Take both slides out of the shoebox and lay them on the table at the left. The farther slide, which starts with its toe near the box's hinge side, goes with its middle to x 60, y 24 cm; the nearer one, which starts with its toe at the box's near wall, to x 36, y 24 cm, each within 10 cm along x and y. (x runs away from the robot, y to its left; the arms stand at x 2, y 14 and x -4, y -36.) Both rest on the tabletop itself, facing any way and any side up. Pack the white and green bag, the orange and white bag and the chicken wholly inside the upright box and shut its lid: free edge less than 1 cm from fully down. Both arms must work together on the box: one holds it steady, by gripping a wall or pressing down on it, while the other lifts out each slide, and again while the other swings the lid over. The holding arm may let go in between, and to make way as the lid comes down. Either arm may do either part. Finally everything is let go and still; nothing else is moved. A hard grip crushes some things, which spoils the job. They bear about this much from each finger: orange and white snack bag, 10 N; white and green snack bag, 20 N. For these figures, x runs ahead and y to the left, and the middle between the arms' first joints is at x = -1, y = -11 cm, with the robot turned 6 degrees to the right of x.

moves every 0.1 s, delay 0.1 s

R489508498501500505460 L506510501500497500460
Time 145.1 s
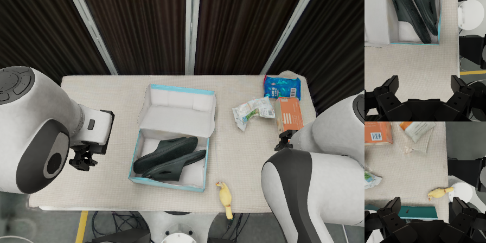C567 R564649280500600499490499400085e552565162 L442647295500600503487503401085e427565175

R478516497501501510460 L512521502500493500460
R460529494503501517460 L523540505499488500464
R450536493504501522460 L530550507499485499473
R444540491504501524460 L533556509499483499483
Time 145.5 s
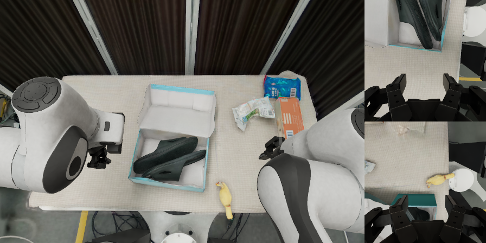C567 R552657278481598502489500401056e555565162 L448658295500600502501502400056e429563180

R445540492504502524460 L533556508499482500493
R444539494504502525460 L531552508499483500500
R443540494503501525469 L530549508499485500500
R450544494502501522479 L521535506500489500500
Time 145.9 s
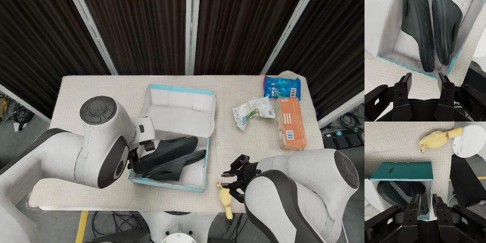C567 R528674274448585507487500401016e565564167 L462681298500600500527500404044e434558199

R456546497503502519489 L514523505500493500500
R476541500502502511500 L505507503500496500500
R489535503502501505500e476491559
R498518504e480495530
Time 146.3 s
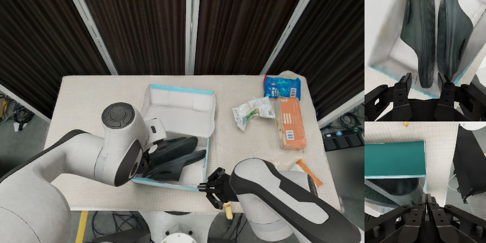C567 R514692271431572510485499401001e570559191 L467690299500600500535500406044e437557210

R499503503
R500495501
hold
R500502499
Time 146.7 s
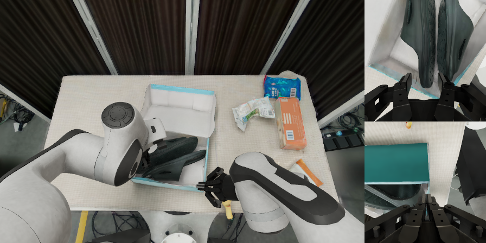C567 R513694273430570511485500401001e566558197 L467690299500600500536500407044e437557210

hold
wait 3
R500504500 L500510500
R500508500 L501520500
R500509500 L502534501
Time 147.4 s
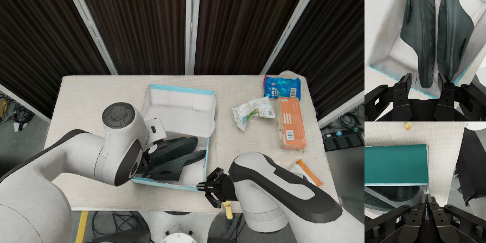C567 R514695272430571510485500401001e565557198 L467692299500600499536499407044e437557212

R500507500 L502540501
R500504500 L502532501
R500504499 L501522501
R500504499 L501507502501501500460
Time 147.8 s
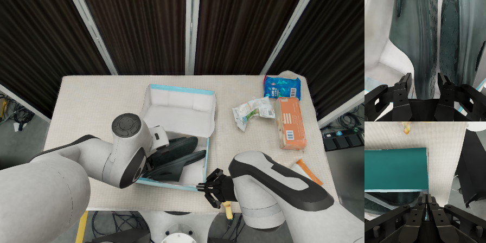C567 R514697272430571511485500401001e563557202 L467706299500600499536499407044e439559226

R500503499 L500502501501500500460
R500503499 L500500500501500500461
R500503499 L500500500500500500471
R500503499 L499500501500500500479
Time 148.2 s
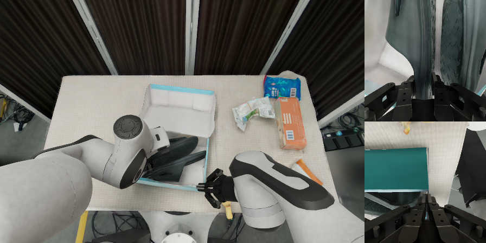C567 R514698272430570511485500401001e563557202 L468707299500600500535500406020e439559228

R500503499 L499500501500500500481
R500503499 L500500500500500500481
R500503499 L500500500500500500481
R500503499
R500503499
R500503499 L500488500
R500503499 L500475500
R500503499 L500452500
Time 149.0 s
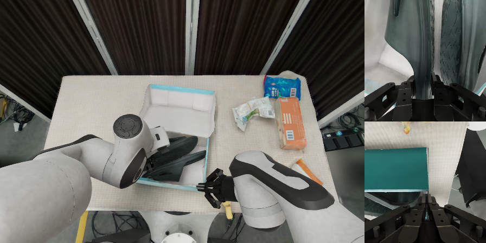C567 R513697272430570511485500401001e563557202 L468704299500600499535500406019e438559224

R501504499 L499440499
R501503499 L495435502500498498490
R501503499 L492438505499496497490
R501503499 L473463520498485494490
